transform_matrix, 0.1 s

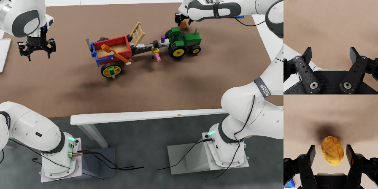R 682 -301 26, 17 0 -99, -7 100 -1, 64. L 339 459 184, -9 33 -94, 39 -86 -34, 78. Camera -235 17 914, 44 -3 -90, -6 -100 0
right matrix: -0.983 -0.067 0.170 0.682 -0.068 0.998 0.005 -0.301 -0.170 -0.007 -0.985 0.026; gripper: 0.064
left matrix: 0.915 0.392 -0.094 0.339 0.400 -0.856 0.327 0.459 0.047 -0.336 -0.940 0.184; gripper: 0.078

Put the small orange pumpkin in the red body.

right matrix: -0.981 -0.071 0.180 0.684 -0.070 0.997 0.014 -0.297 -0.181 0.001 -0.984 0.024; gripper: 0.065
left matrix: 0.916 0.391 -0.094 0.339 0.399 -0.857 0.327 0.459 0.047 -0.337 -0.940 0.184
